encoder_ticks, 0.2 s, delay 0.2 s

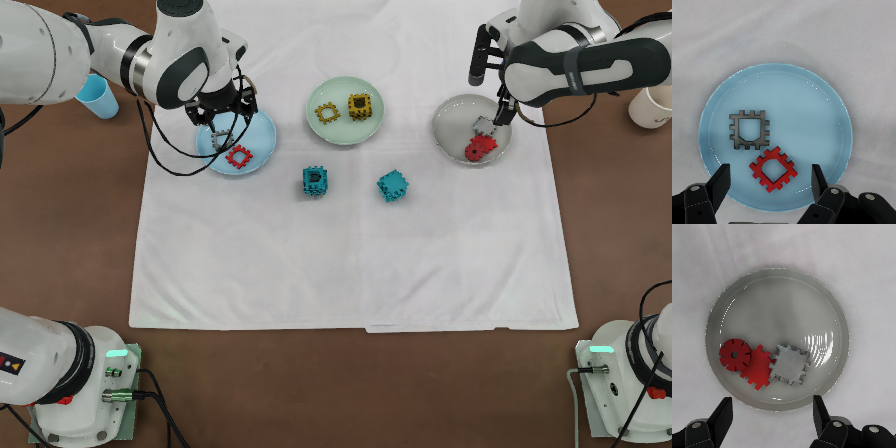R joints 3 16 19 -126 -9 140 -46, 508 -317 112, -1 0 -100, 97 -25 0, 70. L joints -21 19 -8 -126 4 145 -44, 494 267 94, 1 0 -100, 21 -98 0, 72. Camera -86 26 1031, 34 1 -94, -1 -100 -2
2087,2228,2261,613,1946,3646,1526,70,1811,2264,1958,617,2099,3694,1549,72

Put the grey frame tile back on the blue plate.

2087,2228,2261,613,1946,3646,1526,70,1793,2205,1949,569,2090,3676,1523,72
